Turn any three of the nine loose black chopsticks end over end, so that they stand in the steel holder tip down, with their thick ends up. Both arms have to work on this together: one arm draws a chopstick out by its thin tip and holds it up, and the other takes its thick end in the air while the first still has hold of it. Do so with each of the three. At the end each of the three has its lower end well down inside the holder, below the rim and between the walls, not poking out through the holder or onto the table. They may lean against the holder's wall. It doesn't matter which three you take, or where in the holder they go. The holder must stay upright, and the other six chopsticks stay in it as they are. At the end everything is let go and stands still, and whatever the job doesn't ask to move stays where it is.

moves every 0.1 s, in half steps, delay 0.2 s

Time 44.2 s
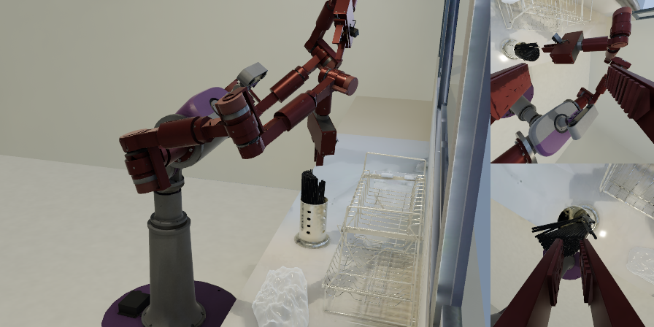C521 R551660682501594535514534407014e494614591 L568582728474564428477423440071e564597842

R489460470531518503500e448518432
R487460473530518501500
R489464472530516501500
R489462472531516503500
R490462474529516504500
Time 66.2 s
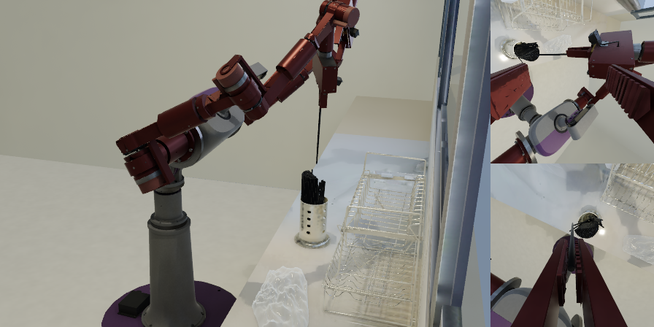C521 R554618691503597523511523403006e499595621 L568582728473564428477423440071e564596841

R501516508475482497500e486472546
R501522504486490497500
R499526503
R498526501498498501500
R500528500
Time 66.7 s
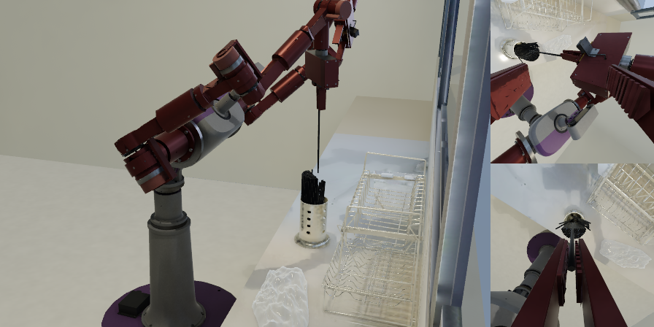C521 R553621693505600504527503404006e496589633 L568582728473564428477423440071e564596841

R500528500497498499500
R500528500e495498487
R500518500e493492492
R499520498
R500526500
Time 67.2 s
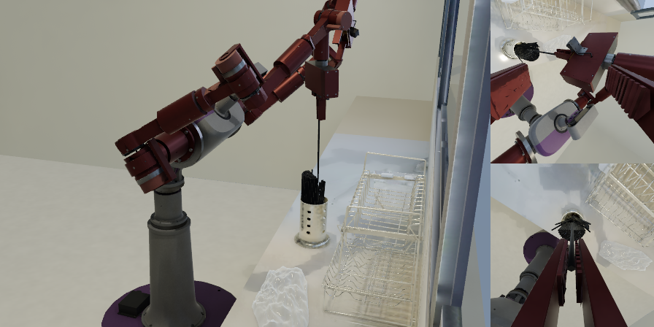C521 R554630693505600502528500404006e498592629 L568582728473564428477423440071e564596841

R500528500
R500528500
R500528500
R500528500
R499528498
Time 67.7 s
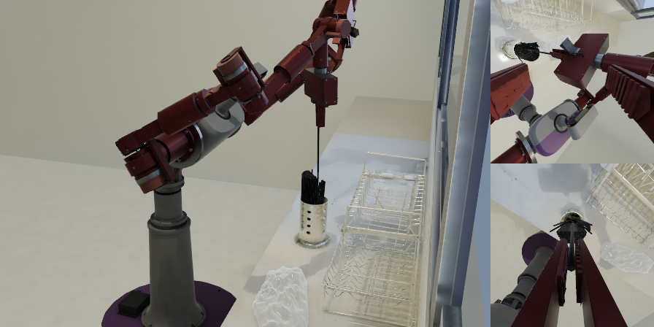C521 R553636693505600502528501404006e499594626 L568582728473564428477423440071e564596841

R499524498
R500524500
R500528500
R500528500
R502528499e499502492
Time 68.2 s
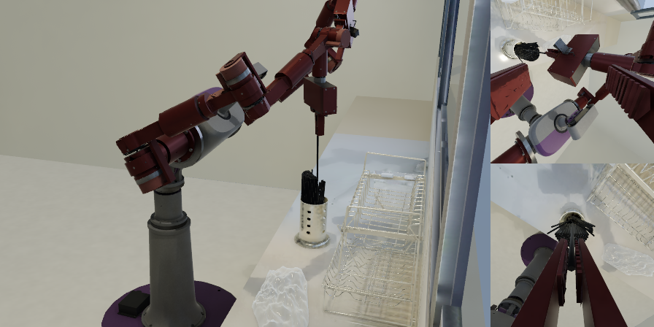C521 R553642693505600502529501404006e500597623 L568582728473564428477423440071e564596841

R502528499e499502492
R500528500
R500528500
R500526500
R500526500
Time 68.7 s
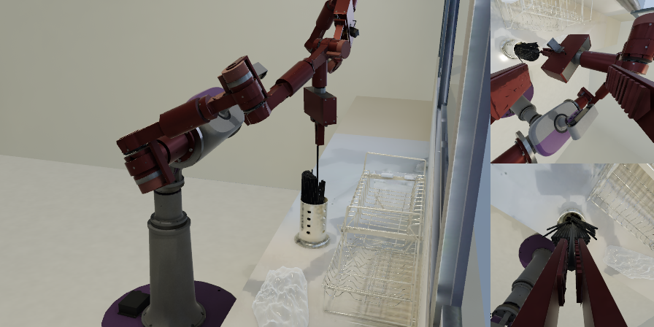C521 R553650694505600502529501404006e501599620 L568582728473564428477423440071e564596841

R500528500
R500528500
R500528500
R500528500
R500528500
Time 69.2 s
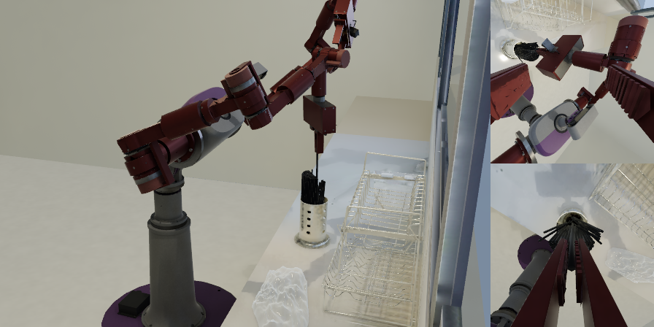C521 R553658694505600502529501404006e502602618 L568582728473564428477423440071e564596841

R500528500
R500526500
R500526500
R502526499
R501524497
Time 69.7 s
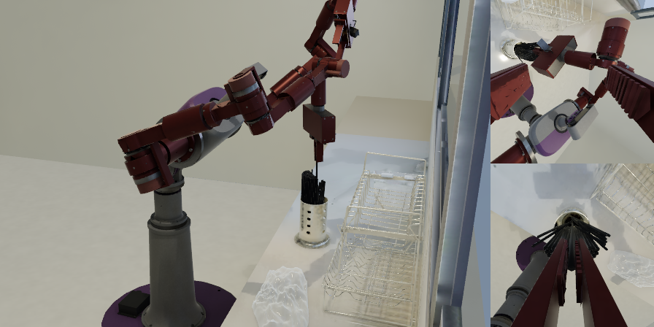C521 R553665694505600502528501404006e503605616 L568582728473564428477423440071e564596841

R499522498
R500520500
R500518500
R500516500
R500514500
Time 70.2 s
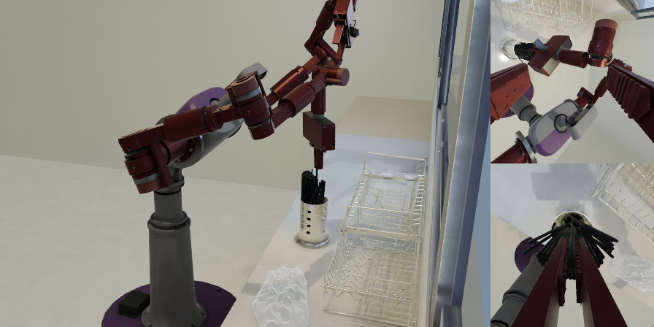C521 R554671694505600502528501404006e504608615 L568582728473564428477423440071e564596841

R500514500
R500512500e498496501
R500510500e498494501
R500508500
R500506500
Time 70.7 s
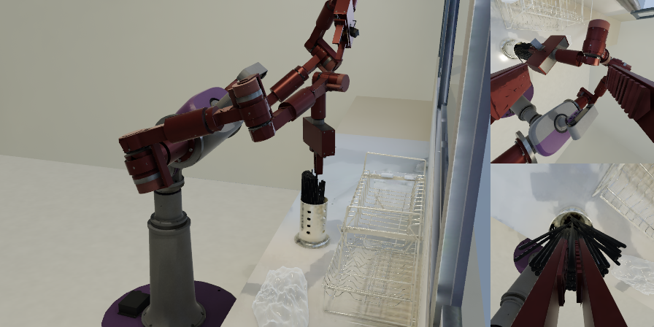C521 R554675693505600502528501404006e504609615 L568582728473564428477423440071e564596841

R500506500
R500508500
R500506500
R500506500
R500506500
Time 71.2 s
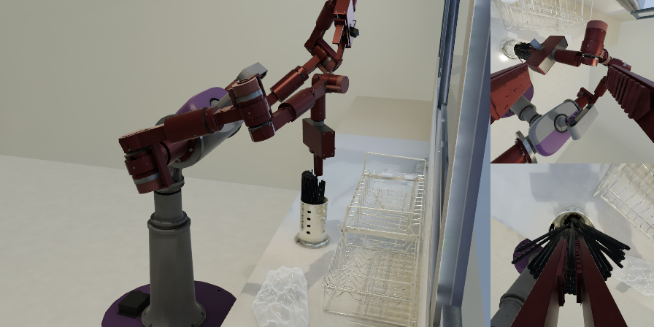C521 R554676694505600502528501404006e504609614 L568582728473564428477423440071e564596841

R500506500
R500506500
R500504500
R500504500
R500506500
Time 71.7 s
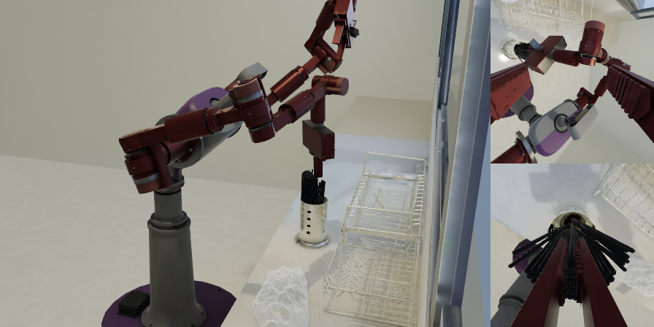C521 R554677694505600502528501404006e504610614 L568582728473564428477423440071e564596841

R500506500
R500504500
R500504500
R500506500
R500504500
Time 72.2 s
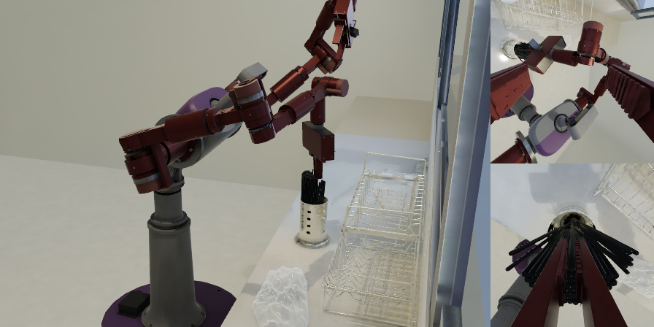C521 R553678694505600502528501404006e504610614 L568582728473564428477423440071e564596841

hold
hold
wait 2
R500502500500500500514
R500502500500500500507
hold
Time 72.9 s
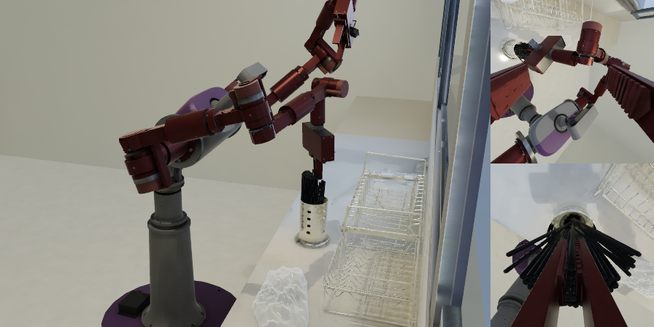C521 R553679694505600502528501404016e505610614 L568582728473564428477423440071e564596841

hold
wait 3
R500494500
R500488500
R499466498
R497446497
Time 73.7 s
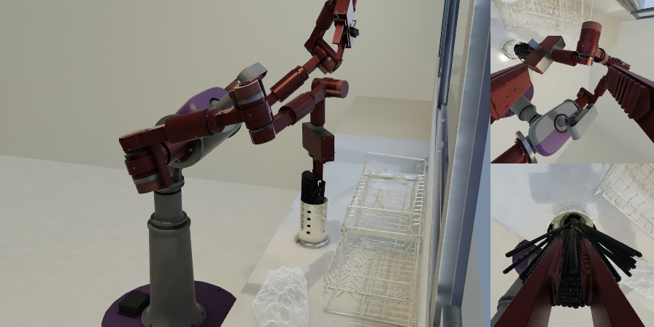C521 R554679694505600502528501404014e504610613 L568582728473564428477423440071e564596841

R496442491509504501500
R494446485518508502500
R493454475527512503500
R492462469531514503500
R492464467534516504500
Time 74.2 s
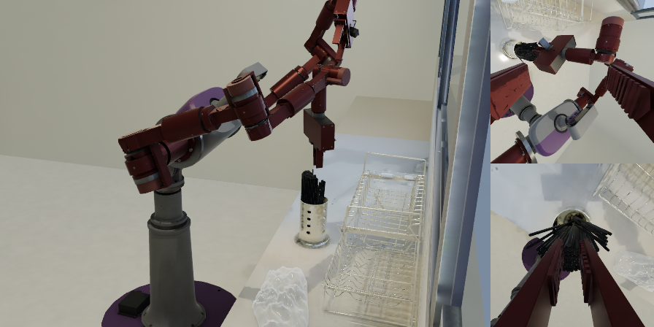C521 R552666691504599511524510403014e501607608 L568582728473564428477424440071e564596841

R490462467534516504500
R490462467531516503500e456520423
R490464467533516502500
R492464467534516504500
R492464467534516504500
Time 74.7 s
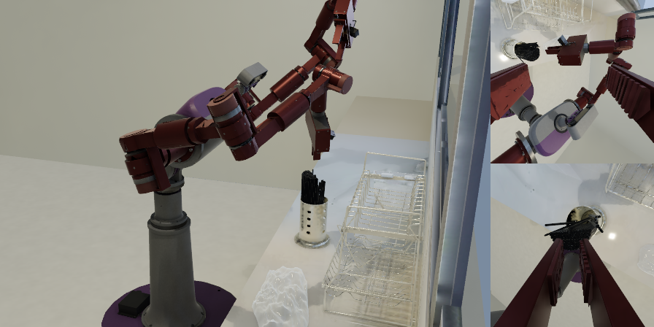C521 R549655682505590543508542410014e490614585 L568582728473564428477424440071e564596842

R492464467533514502500
R491464465531514503500
R492464469532516505500
R492466469531516503500
R495476474522510502500
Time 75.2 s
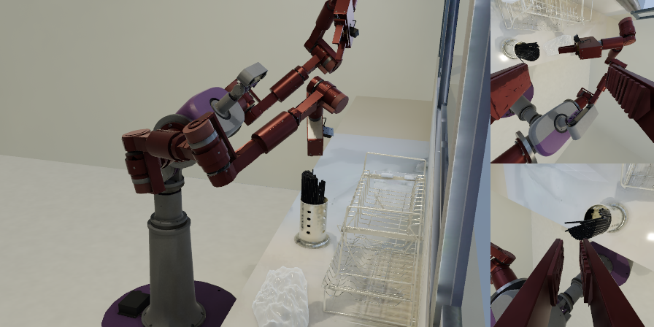C521 R547645674510573568494568427014e478623569 L568582728473564428477424440071e564596841

R496486484513506501500
R498494494507504502500
hold
hold
hold
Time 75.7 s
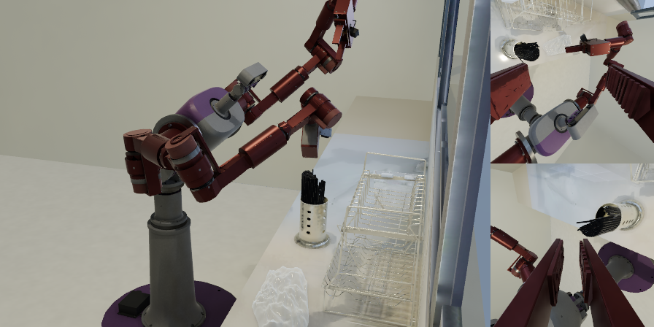C521 R546641670513565575489576436014e470628562 L568582728473564428477424440071e564595840

L491508486503500501500e498494494
L466528451511498502500e492476473
L433560410524496502500e479450446
L410598382534492500500e465430424
L399636376542486499500e447418407
L402672388549480499500e430414394
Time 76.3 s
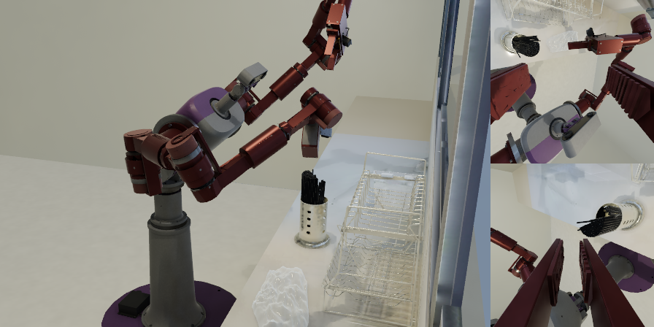C521 R546641670513565575489576436014e471628562 L558591714474573436480432430071e560589833

L421696415550472496500e417420388
L450710448550464492500e406430388
L479702484545460489500e400442395
L508680514538458488500e405458408
L527644531529460487500e417472422
